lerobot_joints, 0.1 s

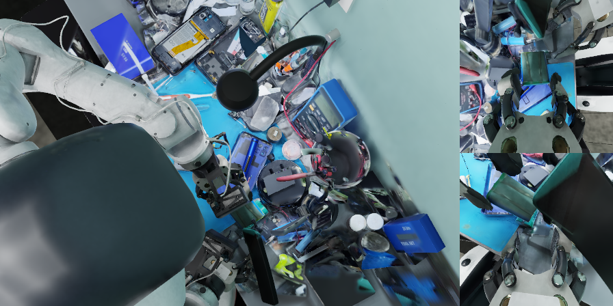R joints -105 -40 29 -120 -81 50 7, 214 -110 20, 84 26 -48, 39 -90 18, 65. L joints 68 -53 -33 -116 75 -34 -36, 250 -28 64, 9 -71 -70, -97 8 -21, 57. Camera 190 -96 1269, 9 13 -99, 82 -58 0
{"right_j1.pos": -105.1, "right_j2.pos": -39.7, "right_j3.pos": 28.5, "right_j4.pos": -120.5, "right_j5.pos": -80.8, "right_j6.pos": 50.0, "right_j7.pos": 7.2, "right_grip.pos": 54, "left_j1.pos": 67.8, "left_j2.pos": -53.2, "left_j3.pos": -33.1, "left_j4.pos": -116.0, "left_j5.pos": 74.7, "left_j6.pos": -34.4, "left_j7.pos": -35.8, "left_grip.pos": 48}

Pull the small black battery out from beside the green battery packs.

{"right_j1.pos": -105.1, "right_j2.pos": -40.2, "right_j3.pos": 28.7, "right_j4.pos": -119.9, "right_j5.pos": -80.7, "right_j6.pos": 49.6, "right_j7.pos": 7.0, "right_grip.pos": 55, "left_j1.pos": 67.7, "left_j2.pos": -53.2, "left_j3.pos": -33.1, "left_j4.pos": -116.0, "left_j5.pos": 74.7, "left_j6.pos": -34.4, "left_j7.pos": -35.7, "left_grip.pos": 37}
